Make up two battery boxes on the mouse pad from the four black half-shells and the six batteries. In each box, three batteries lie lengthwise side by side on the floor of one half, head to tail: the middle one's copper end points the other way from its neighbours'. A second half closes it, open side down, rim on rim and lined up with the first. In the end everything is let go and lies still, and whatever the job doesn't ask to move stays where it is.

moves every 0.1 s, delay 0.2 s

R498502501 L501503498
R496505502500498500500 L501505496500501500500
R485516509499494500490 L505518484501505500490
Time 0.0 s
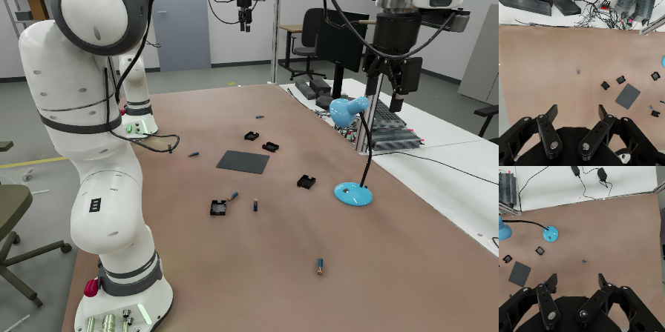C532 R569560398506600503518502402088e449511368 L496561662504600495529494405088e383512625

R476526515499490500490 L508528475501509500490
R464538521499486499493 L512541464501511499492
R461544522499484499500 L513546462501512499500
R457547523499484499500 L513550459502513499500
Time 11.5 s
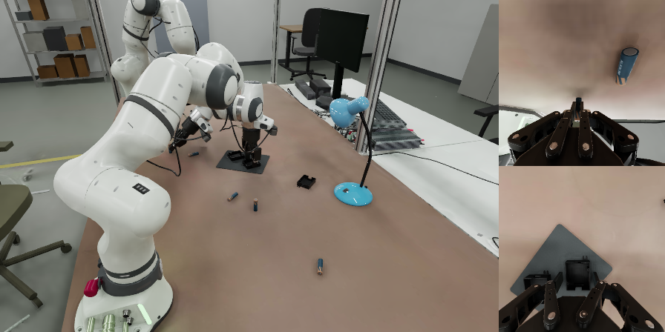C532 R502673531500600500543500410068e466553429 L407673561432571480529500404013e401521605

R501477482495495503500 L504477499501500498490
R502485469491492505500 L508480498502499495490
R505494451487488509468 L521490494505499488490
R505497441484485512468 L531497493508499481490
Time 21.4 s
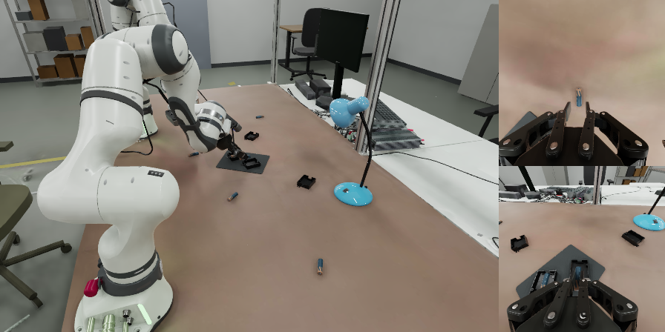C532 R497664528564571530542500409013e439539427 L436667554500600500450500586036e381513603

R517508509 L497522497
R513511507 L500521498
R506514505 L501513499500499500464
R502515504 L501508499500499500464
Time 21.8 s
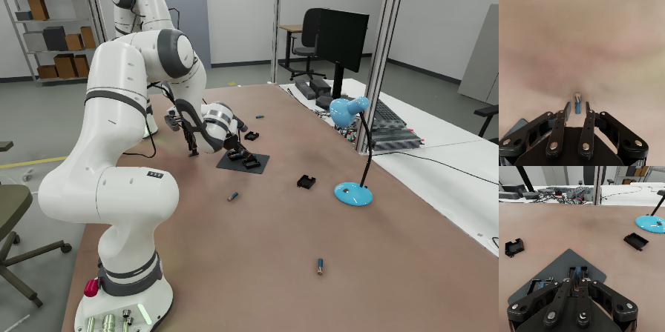C532 R504667531564571530543500410013e441542429 L434674554499600500449500586036e387515601

R500515502 L501502499500500499467
R501512502 L501501499501500499476
R501507502 L500500499500500500486
R501504502 L500498500500500501487
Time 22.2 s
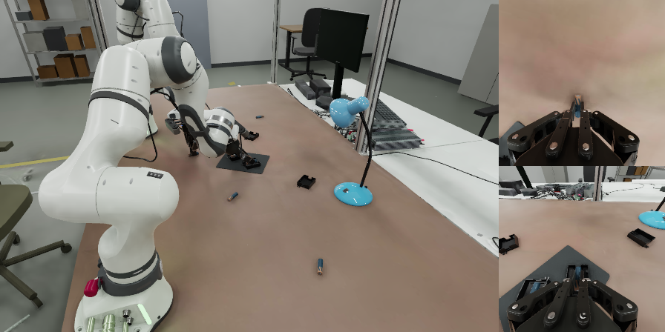C532 R504673531564571530543500410013e442546432 L435676553500600500449500586013e389516600

R500502502500500500514 L500488500500500501487
R501501502500500500505 L500478500501500500487
R501500501500500500505 L499472501
L498474501
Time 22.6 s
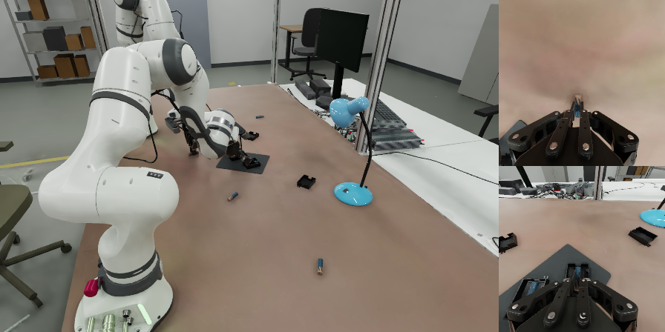C532 R504674532564571530543500410021e442547432 L435672553500600500448500586013e385515601

R500495501 L499485501
R500490501 L499494500
R500481500 L502500499499495501490
R500476497 L505501499499490501490
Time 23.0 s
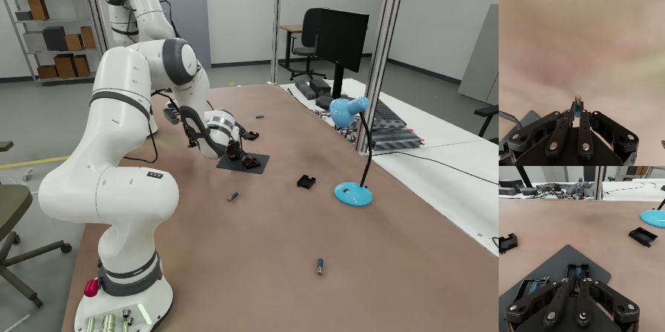C532 R504672532564571530543500410018e442545431 L435664554500600501448499586013e377511604

R497481489497499502500 L514501498500475500490
R494489482495498504500 L520501497501463500490
R488498464489494509518 L526501495501455500490
R484499452485491513518 L528501496500449500490
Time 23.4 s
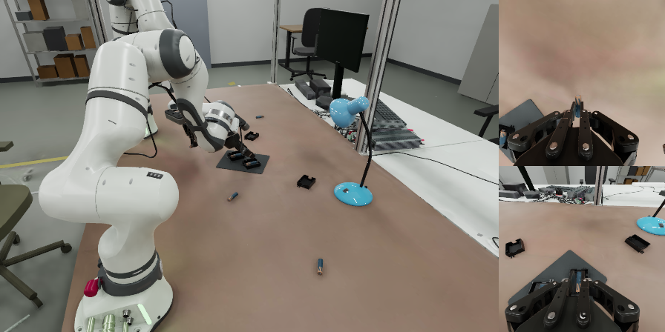C532 R503665529562573529544498410018e444538425 L439664553500600500422500562013e380512604

R481499439483489517515 L528501496500448500490
R480499438484487518506 L528501496501448500490
R485501462490492512500 L516501496501471501490
R486501464491492511500 L517501497501470501490
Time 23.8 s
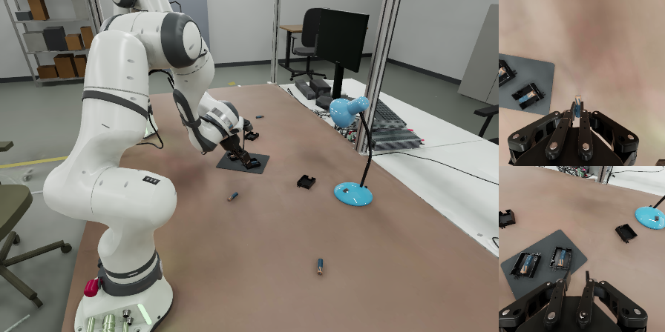C532 R496664507541589519560490420036e449529414 L451664552500600500401500489013e386514602

R488502478494494507500 L510501499500477500490
R486500460492492512500 L519501498501471500490
R492497473494493508500 L509502497500477500490
R485501461492492513500 L519501497500470500490
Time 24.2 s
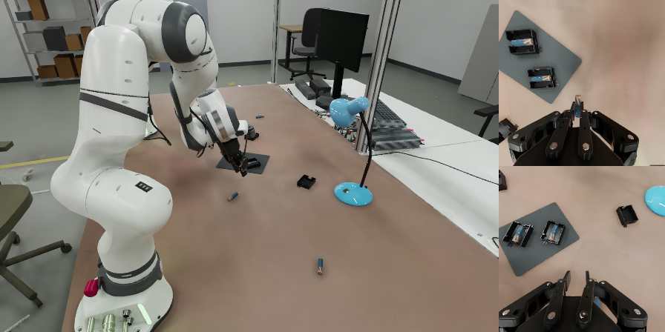C532 R492665495528595513569490428036e453523405 L456665552500600500413500451013e390516601

R489501475494493508500 L511501498500477500490
R485501461492491513500 L519501497501471501490
R486502462493490512500 L522501496501455501490
R484503459494491514500 L530500496501448500490
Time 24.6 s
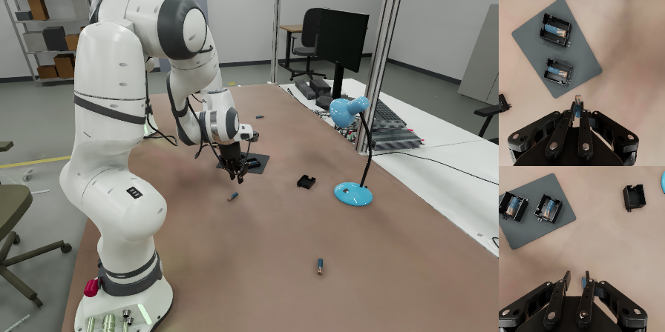C532 R488665482513599505577493437036e454520397 L462665551500600500440500420013e394518599

R492502479497495507500 L528502495501449500490
R494502493498498503500 L526503495500450500490
R498501500 L523503497500459500490
R499501498 L518503498500469501490
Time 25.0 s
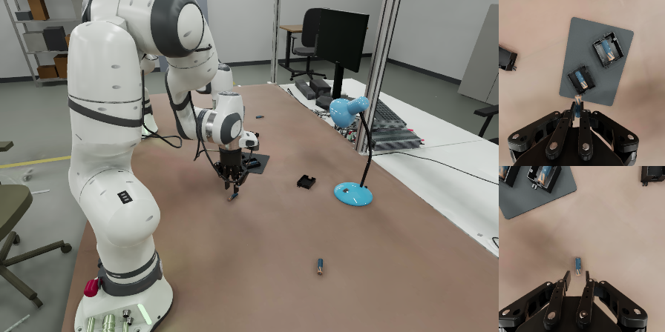C532 R484666471500600500583500444036e454518393 L474665550500600500514500401013e398521596

L508502498500483501490
L504502498501493500490
L500502498
L500501499
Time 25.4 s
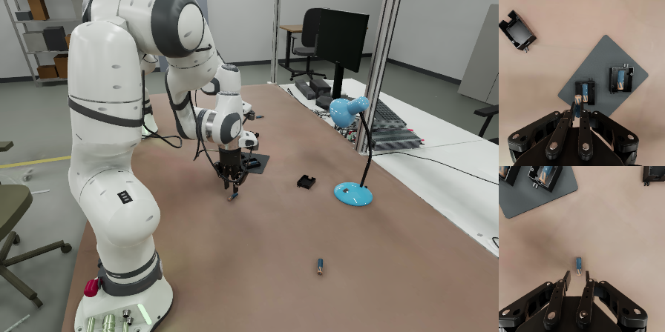C532 R484666471500600500583500444036e454518393 L479665550499600500542500409013e401524594

hold
L502501501
hold
hold
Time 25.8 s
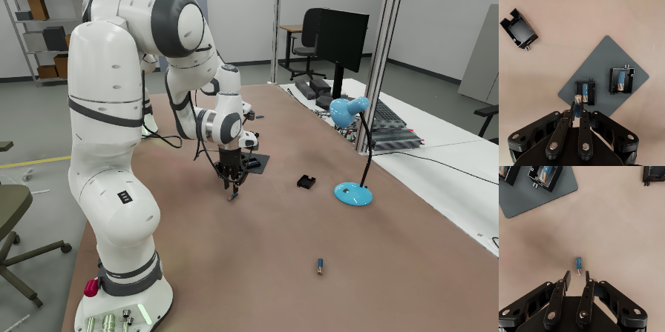C532 R484667471500600500583500444036e454518393 L479666550500600500543501410013e401524594

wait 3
R500502501 L502501500
R501504502 L503502501
R502512504 L508507503
R503518507 L511511505
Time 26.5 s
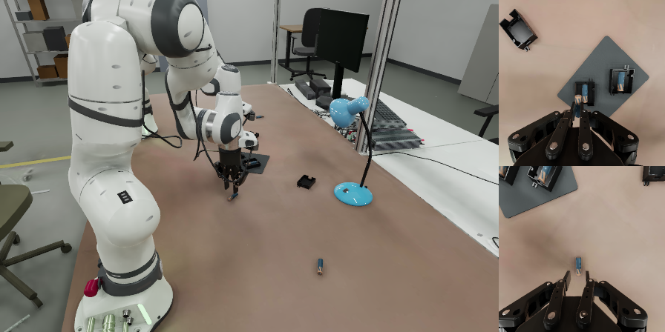C532 R484667471500600499583499444036e455518394 L480666550500600501543501410013e402525593

R502522506 L510513504
R502521504 L505512502
R501513502501501500464 L500506499
R500508502501501500464 L500503499
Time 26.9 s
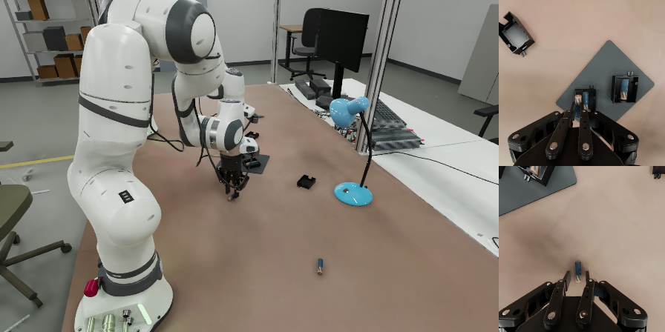C532 R484675472500600499583500444036e458521398 L483671552500600501543501410013e405527592

R500502502500500500467 L500501499499501501514
R499501502500500500477 L500501499499501501509
R500499502500500500486 L500501500499500500509
R500498501500500500487 L499499500
